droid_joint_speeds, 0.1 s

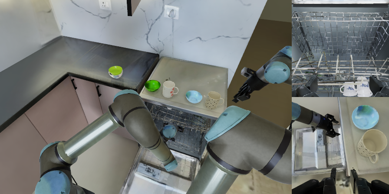R joints 70 -63 64 -86 -71 76, 697 -319 -427, 3 34 -94, 99 -11 0, 26. L joints 45 -28 96 -194 -61 326, 711 -26 -832, 70 0 -71, 0 100 0, 88. Camera -83 -106 199, 68 26 -69, 36 -93 0

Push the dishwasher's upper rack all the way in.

[0.00, 0.00, 0.00, 0.00, 0.00, 0.00, 0.70, 0.00, 0.00, -0.01, 0.01, 0.00, 0.00, 0.00]
